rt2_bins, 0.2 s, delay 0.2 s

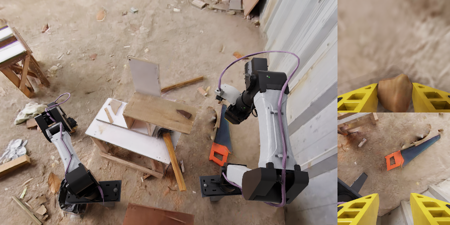R 199 -277 510, 24 7 -97, 74 -66 13, 35. L 435 558 -1, 10 7 -99, 74 -67 3, 36. Camera -174 -24 1132, 53 -3 -85, -5 -100 0

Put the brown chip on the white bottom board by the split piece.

0 128 128 128 128 128 128 161 131 130 144 129 127 128 196
